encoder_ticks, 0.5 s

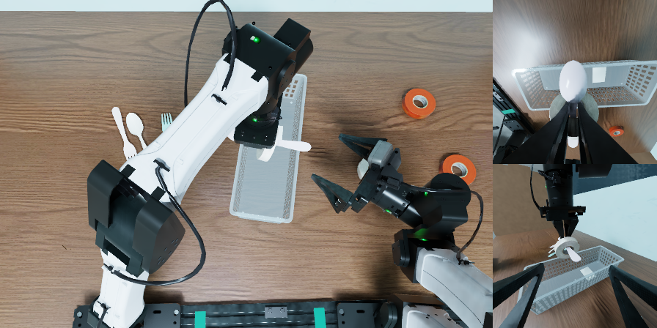R joints -3 72 10 56 -58 -4, 279 -128 189, 59 81 -5, 81 -59 -3, 92. L joints -37 122 120 -87 2 -115, 330 1 174, 1 -3 -100, 98 -20 1, 13. Camera 54 25 792, 34 0 -94, 0 -100 0
2009,2871,2165,2685,1389,2007,92,1628,3441,3417,1062,2073,745,13

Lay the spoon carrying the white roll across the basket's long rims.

2006,2867,2162,2682,1384,2001,92,1627,3461,3406,1059,2060,739,0
